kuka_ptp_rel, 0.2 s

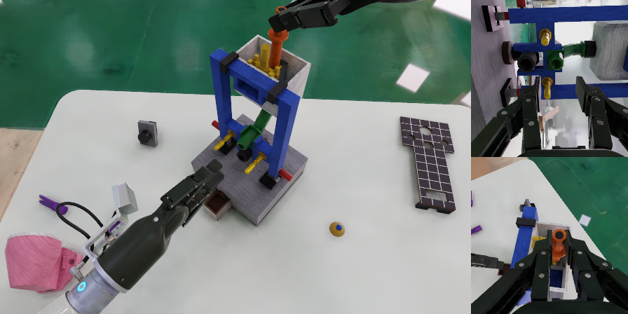R joints 133 -54 -74 55 -67 -71 53, 590 -52 400, 41 65 -65, 84 -54 -2, 14. L joints -44 56 58 -53 -23 56 -12, 472 52 172, 76 -65 0, -1 -1 100, 40. Camera 238 -3 651, 49 4 -87, 2 -100 -3

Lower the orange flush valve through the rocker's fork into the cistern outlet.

R: PTP_REL {A1 -0.80, A2 0.22, A3 -0.01, A4 0.72, A5 -0.18, A6 0.80, A7 0.02}
R: GRIP(0.0)
L: GRIP(40.4)
